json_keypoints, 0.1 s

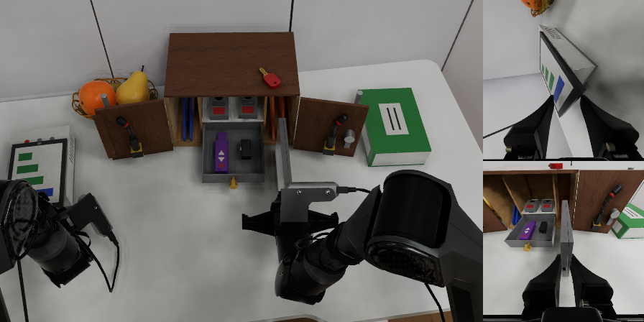R 320 -109 71, 88 -11 -47, -12 -99 0, 14. L 373 349 55, 75 43 -51, -44 -26 -86, 45. Camera -125 36 869, 56 -8 -83, -14 -99 0
{"right": {"points": [214.2, -96.8, 127.3, 321.7, -92.4, 71.5, 317.5, -126.5, 71.4]}, "left": {"points": [283.7, 296.8, 115.2, 359.1, 340.4, 26.5, 387.4, 357.1, 82.6]}}

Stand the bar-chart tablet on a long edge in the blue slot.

{"right": {"points": [217.8, -96.9, 132.0, 326.7, -99.7, 80.7, 324.3, -119.6, 80.5]}}
